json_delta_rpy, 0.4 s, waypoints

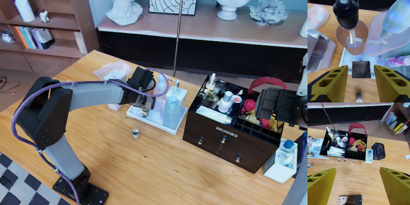R 260 -272 391, 70 -5 -71, 0 -100 7, 93. L 401 164 115, 64 7 -76, 12 -99 0, 52. Camera -110 -101 705, 63 27 -72, 40 -92 0

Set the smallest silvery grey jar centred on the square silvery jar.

{"right": {"position": {"x": -0.3, "y": 0.2, "z": -0.2}, "rotation": {"roll": 0.1, "pitch": 0.0, "yaw": 0.0}}, "left": {"position": {"x": -26.3, "y": -2.1, "z": 29.7}, "rotation": {"roll": -2.0, "pitch": -2.7, "yaw": -0.4}, "grip": 0.57}}
